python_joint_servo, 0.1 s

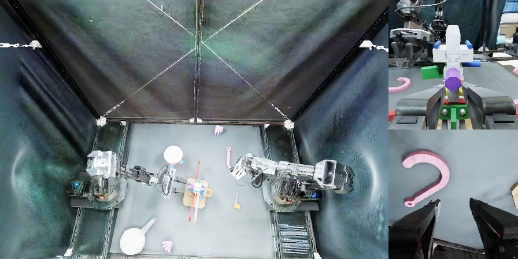R joints -22 -18 52 -5 37 -155, 120 -208 86, 17 26 -95, -74 67 5, 37. L joints 8 14 58 18 -73 -4, -2 28 135, -16 -99 -2, -99 16 0, 19. Camera -219 16 1240, 44 -1 -90, 1 -100 1
right.servo_j([-0.389, -0.312, 0.905, -0.094, 0.653, -2.706])
right.gripper.move(0.037)
left.servo_j([0.139, 0.242, 1.004, 0.307, -1.270, -0.072])
left.gripper.move(0.019)

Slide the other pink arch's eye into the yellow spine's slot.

right.servo_j([-0.388, -0.259, 0.914, -0.120, 0.632, -2.697])
right.gripper.move(0.038)
left.gripper.move(0.008)
